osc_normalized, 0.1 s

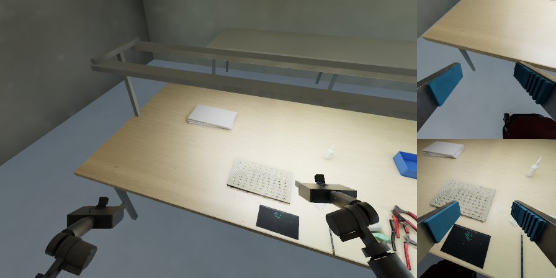R 522 -384 205, 75 -1 -66, -3 -100 -2, 74. L 465 384 143, 74 2 -68, 1 -100 -1, 74. Base. Camera 58 1 864, 74 1 -67, 1 -100 -1

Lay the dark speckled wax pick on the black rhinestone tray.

[0.000, 0.000, 0.000, 0.000, 0.000, 0.000, -1.00, 0.000, 0.000, 0.000, 0.000, 0.000, 0.000, -1.00, 0.030, -0.010, 0.012]
